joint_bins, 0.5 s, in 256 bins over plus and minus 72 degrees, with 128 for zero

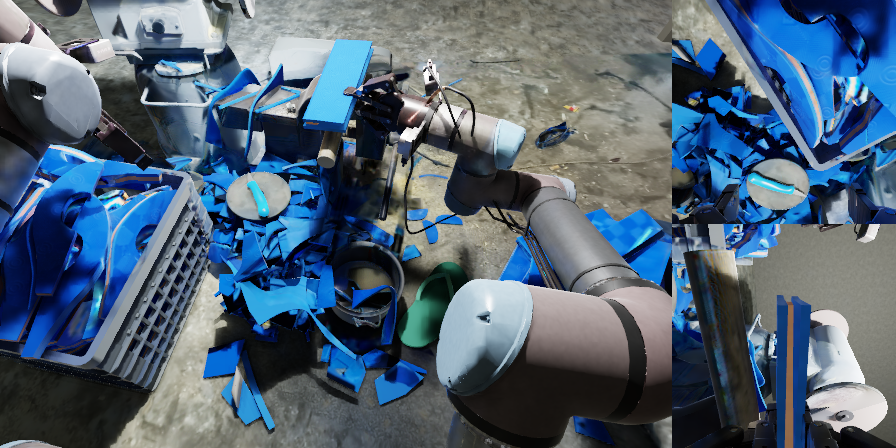R joints 92 -49 75 -195 -20 83, 723 109 401, 30 95 -6, 5 5 100, 21. L joints 93 -98 87 -91 -98 32, 472 423 426, 22 -13 -97, 50 87 0, 87. Camera 127 4 857, 54 12 -83, 23 -97 1

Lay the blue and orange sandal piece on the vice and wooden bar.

128 128 128 127 128 128 105 128 128 128 128 128 128 255
